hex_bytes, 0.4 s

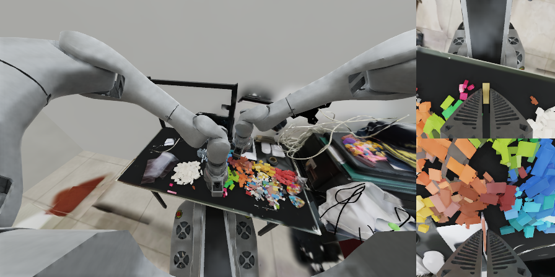R 203 573 507, 17 93 34, -90 0 44, 7. L 29 582 263, 0 100 0, -100 0 1, 14. Base. Camera 597, -1 67 75, 100 1 0

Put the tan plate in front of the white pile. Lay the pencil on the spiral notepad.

8078027FF7FE7FE7F8FFF8027F77FA8038017F9F43800800800
